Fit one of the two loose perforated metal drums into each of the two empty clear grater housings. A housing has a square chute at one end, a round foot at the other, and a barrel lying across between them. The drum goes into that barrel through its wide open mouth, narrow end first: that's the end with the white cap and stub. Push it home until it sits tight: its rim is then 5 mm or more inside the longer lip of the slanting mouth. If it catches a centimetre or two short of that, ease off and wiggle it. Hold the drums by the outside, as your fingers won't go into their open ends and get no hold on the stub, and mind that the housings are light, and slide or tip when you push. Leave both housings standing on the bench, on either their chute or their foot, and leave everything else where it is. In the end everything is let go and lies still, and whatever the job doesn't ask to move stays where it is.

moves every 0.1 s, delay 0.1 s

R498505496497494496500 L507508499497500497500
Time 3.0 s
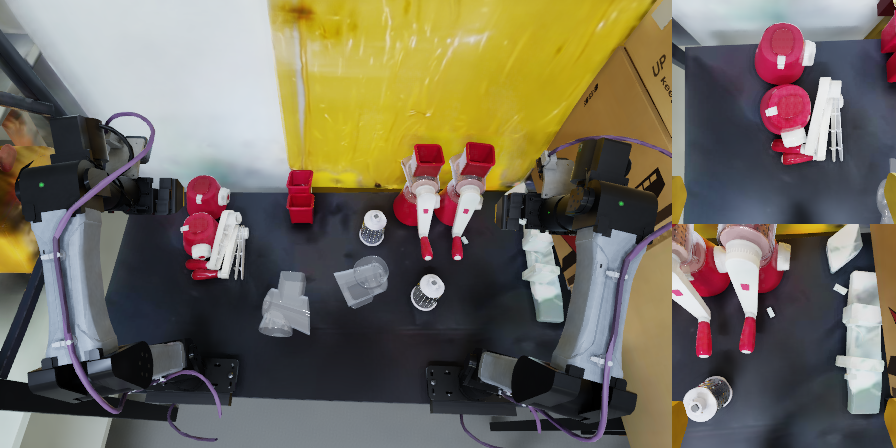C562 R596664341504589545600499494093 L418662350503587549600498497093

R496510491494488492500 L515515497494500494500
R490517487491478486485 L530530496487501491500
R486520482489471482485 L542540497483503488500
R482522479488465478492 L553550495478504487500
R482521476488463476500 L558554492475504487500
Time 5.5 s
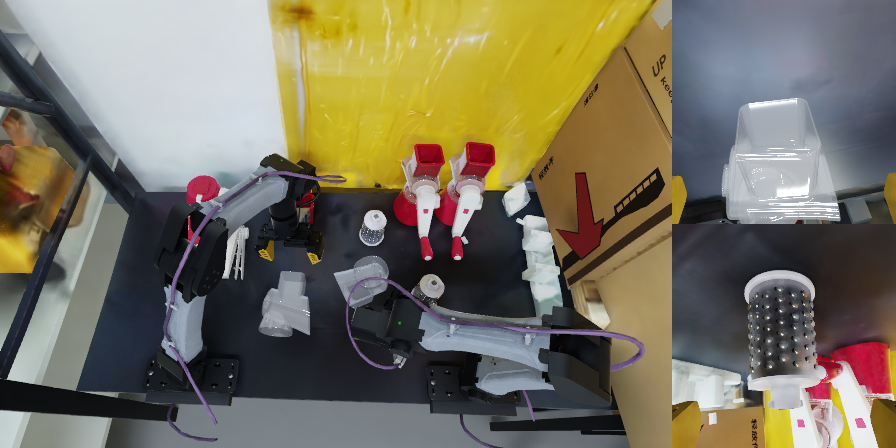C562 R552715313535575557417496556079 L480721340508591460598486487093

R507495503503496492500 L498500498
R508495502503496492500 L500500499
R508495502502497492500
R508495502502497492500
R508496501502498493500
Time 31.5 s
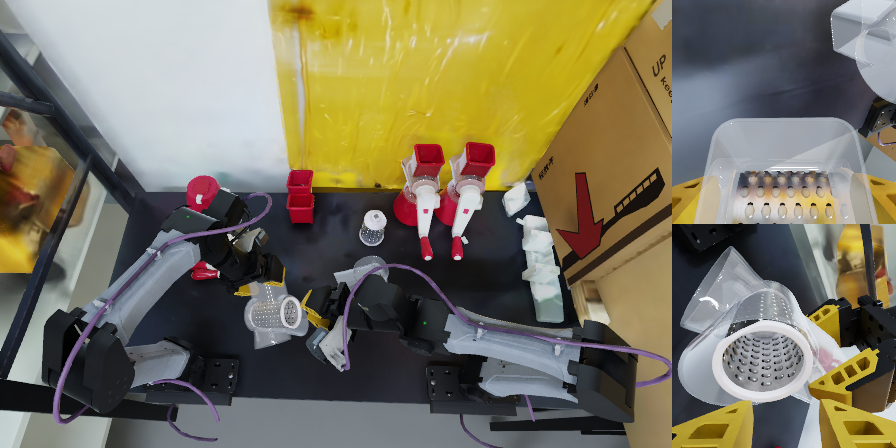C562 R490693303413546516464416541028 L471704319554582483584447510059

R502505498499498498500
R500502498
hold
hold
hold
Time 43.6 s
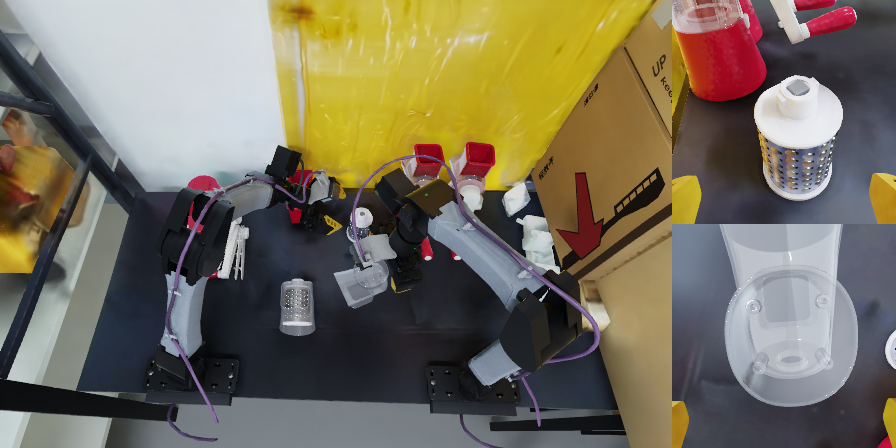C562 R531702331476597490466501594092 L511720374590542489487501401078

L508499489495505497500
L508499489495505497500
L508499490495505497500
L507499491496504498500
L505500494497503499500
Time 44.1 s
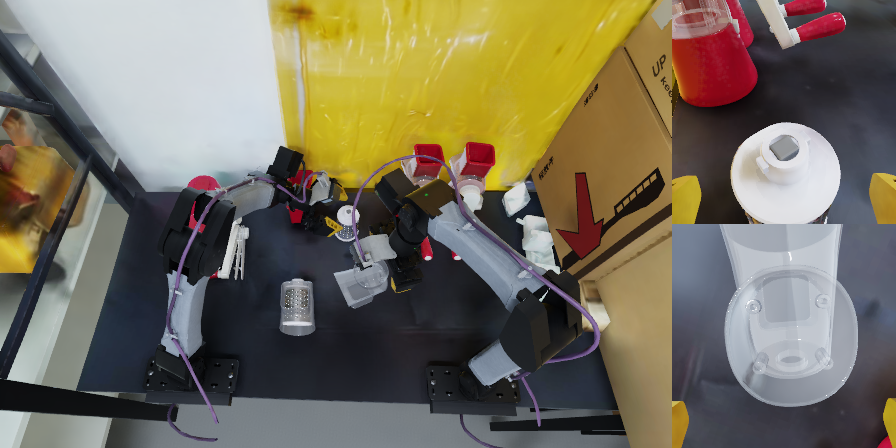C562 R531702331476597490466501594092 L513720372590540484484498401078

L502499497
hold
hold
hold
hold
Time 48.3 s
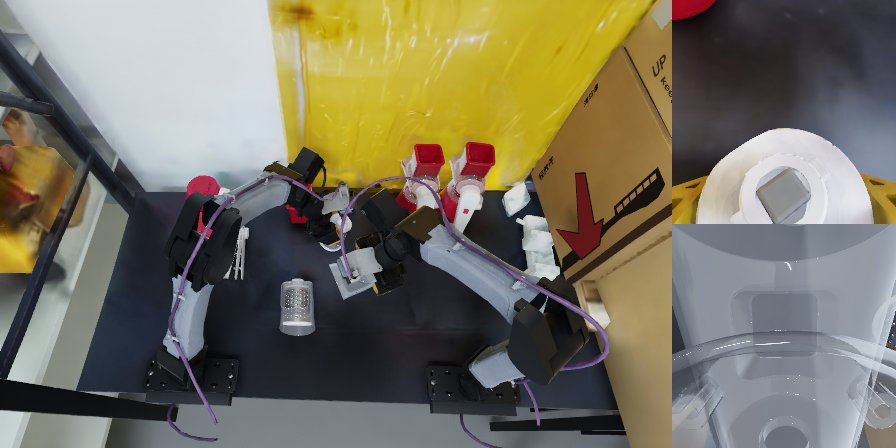C562 R525708328467594510464478591071 L508725364560579485497483401058

R510464505540517521490 L445482491510496545490
R508461509540519525490 L442486492511497548490
R508463508537519527490 L438495488510498552490
R509464506534518529490 L436500486508499556490
R508469508527515525490 L440501485507500557490
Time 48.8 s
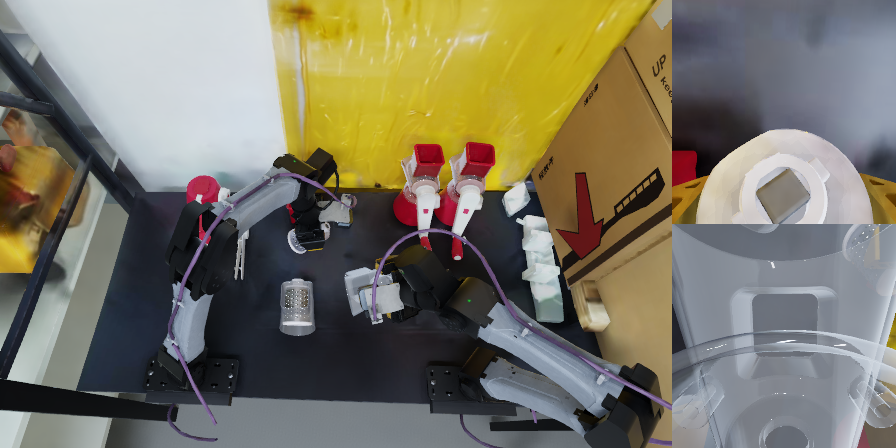C562 R530705319451575544483442579071 L491725358507600494505494400058

R506471510522513522490 L445503486505500557490
R501470516517511517490 L460514493504500550490
R499471518514510513490 L472521500503500543490
R498471519512509511490 L480520505503500531490
R498472518512508510490 L483517505502500523490
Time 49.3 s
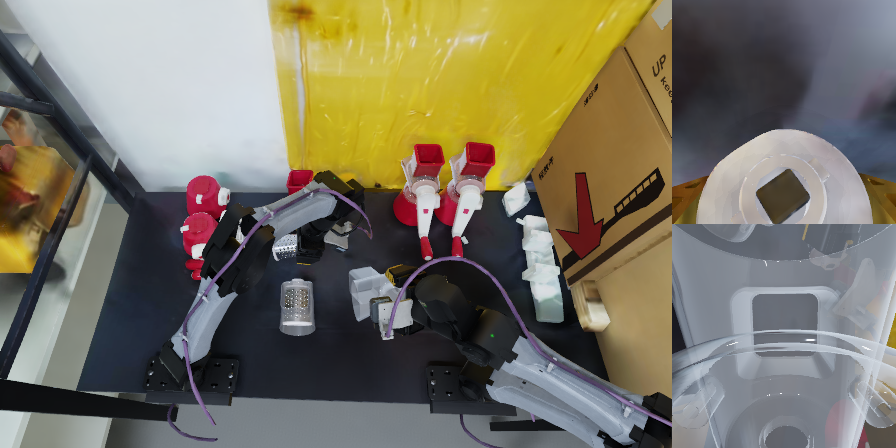C562 R532704317446565554494433574071 L483735355457590498505500400058

R498473516512507509490 L481506501501501516490
R498474516512506509490 L482501500500501512490
R498476514510506508490 L485500500500501509490
R498481511508504507490 L485499499499502509490
R498487508505503505490 L486499499499502508490
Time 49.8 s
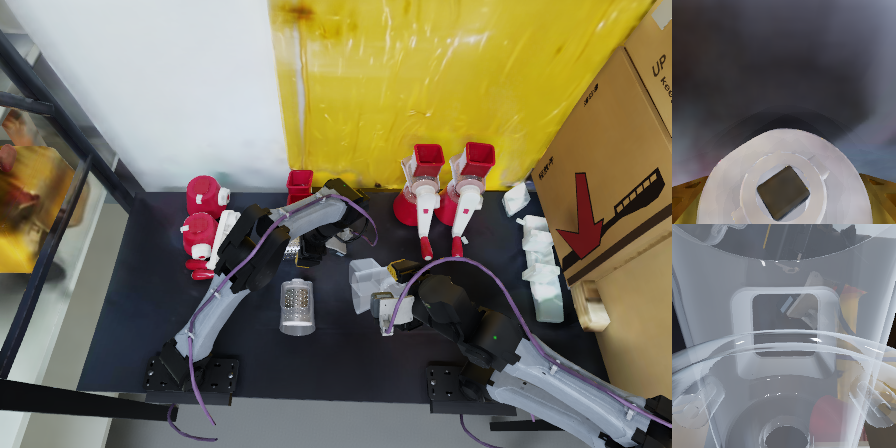C562 R532700320446558561501428569071 L481737355450587499506502400058

R498491505503501503490 L486499499499502508490
R499496503 L486499499499502508520
R499498501 L486499499499502508520
L488499498498501507518
L491499497498501506500
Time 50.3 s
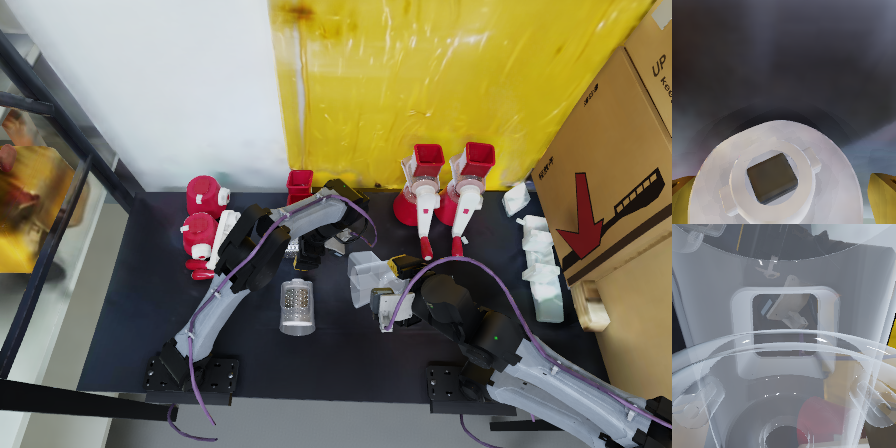C562 R532697321445554563504426567071 L480737356446584500505503400077

L494499497498501504500
L497498499
L508500509503501489500
L518502518506501478500
L519500519508502467500
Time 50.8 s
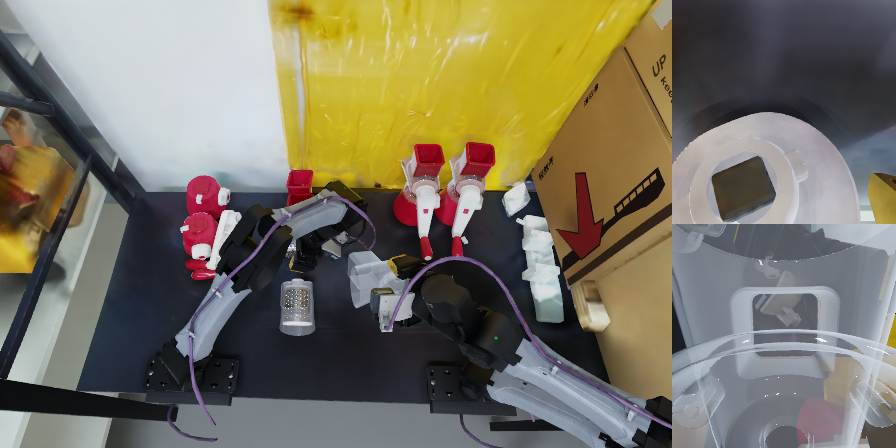C562 R532697321445554563504426567071 L477740355443582499503500400077

L520490522509502457500
L518481521509502451500
L520480521510504448500
L521482518510506447500
L523482517510508447500
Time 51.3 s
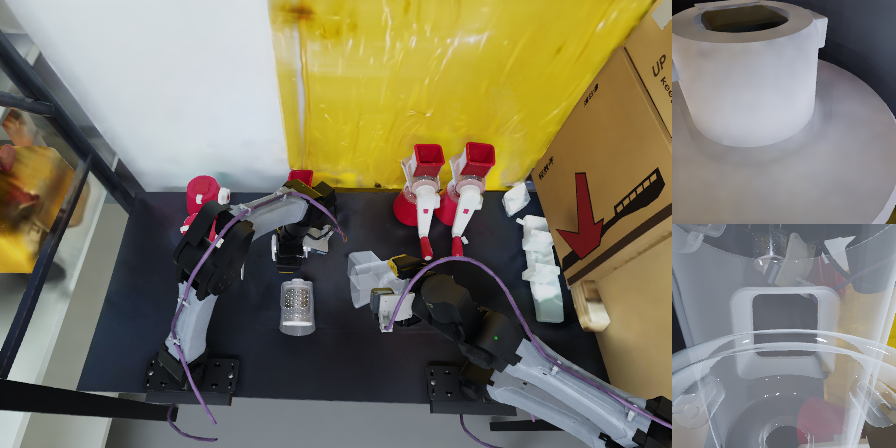C562 R532697321445554563504426567071 L471739353480598497507499400077

L525481519511508447500
L524479519512508448500
L520481517511506453500
L515481515511505457500
L516481517511505465500
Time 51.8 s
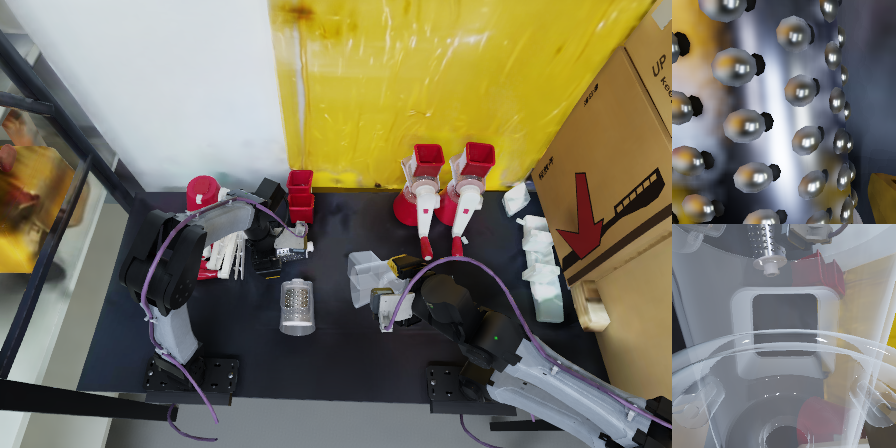C562 R532697321445554563504426567071 L467741350524597494509492401077

L517481517511505472500
L520480518512505479500
L520481518512505483500
L519481517512504486500
L517481517511503487500
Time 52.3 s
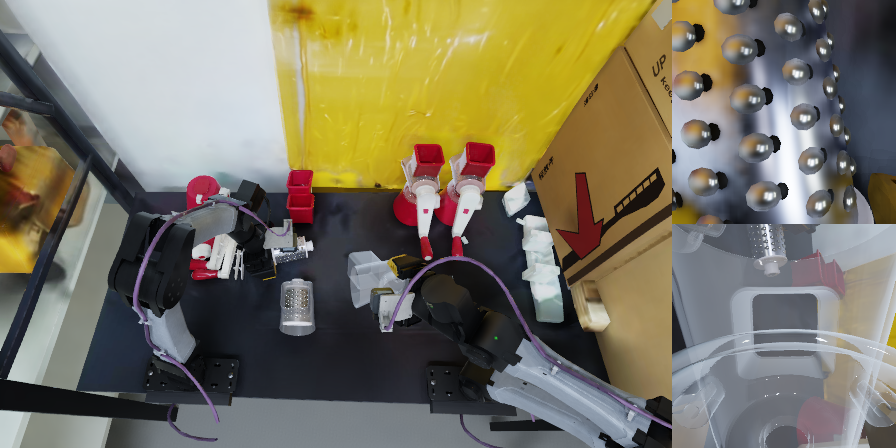C562 R532697321445554563504426567071 L467740350537593494508491401077

L516481518511503488500
L516481517511503488500
L514482517511503489500
L512484515509502491500
L508490511506501494500
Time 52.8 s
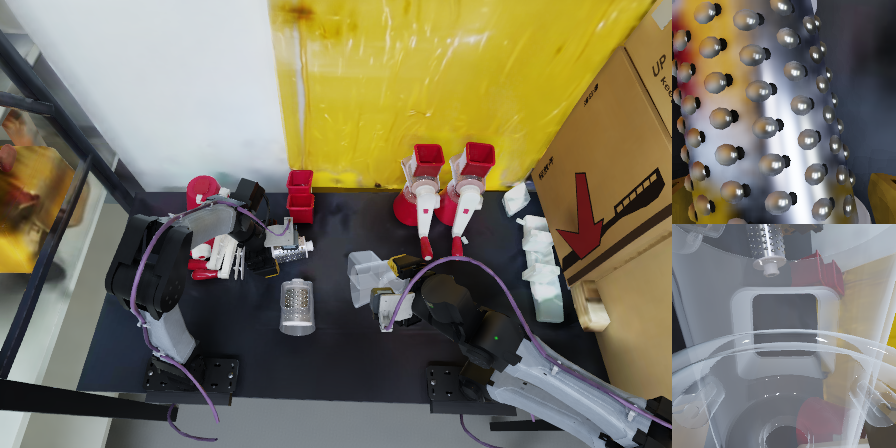C562 R532697321445554563504426567071 L470737353544590499505497400077

L504496506503500497500
L502499503
hold
hold
hold
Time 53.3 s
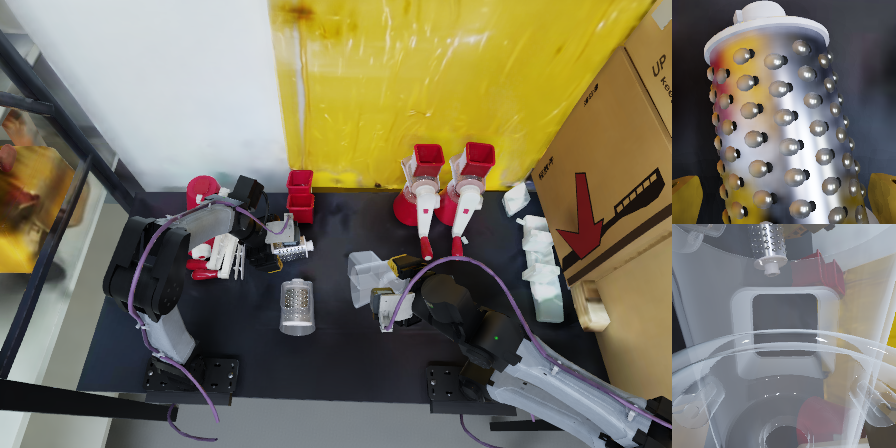C562 R532697321445555563503426567071 L472736354547588501504499400077

hold
L503500501500495501494
L506499502501491500494
L508500500500491501500
L507500500500492501500
L506501500500495502500
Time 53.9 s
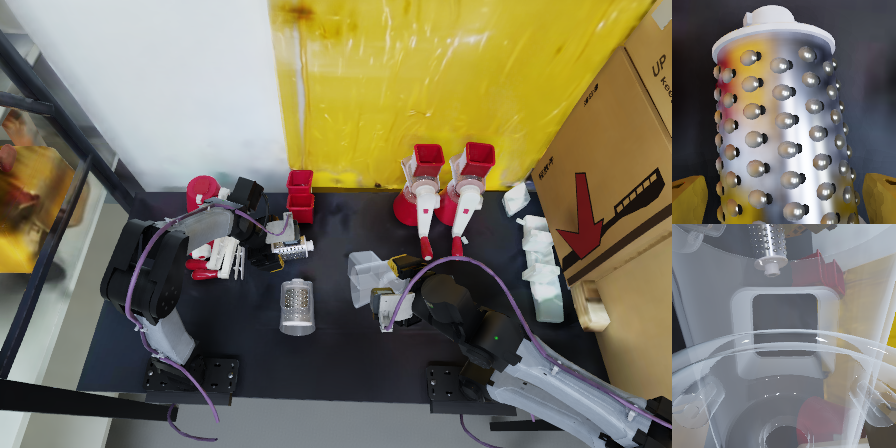C562 R532697321445555563503426567071 L473735355548587505511499401072

L502503500500496503500
L500502501500497503460
L499502501500498503460
L499502500500499503460
L499502500500499503460
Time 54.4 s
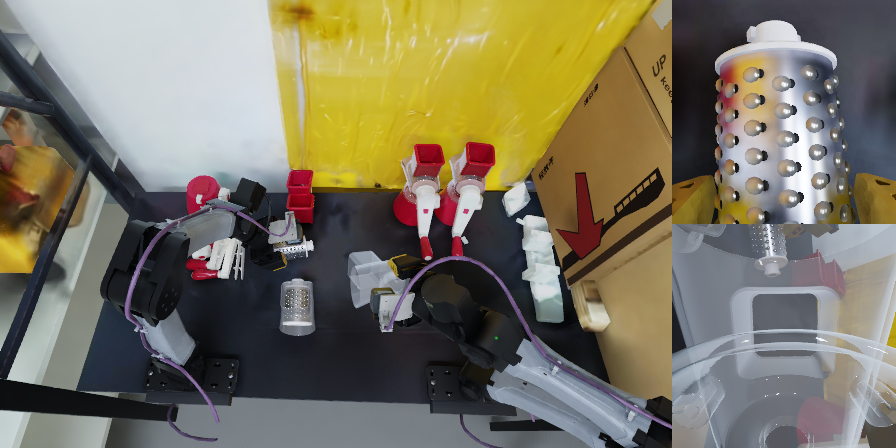C562 R532697321445555563503426567071 L474735354549587505513499401063

L499502500500499503460
L499502500500499503490
L499502500
L498503500
L498503500
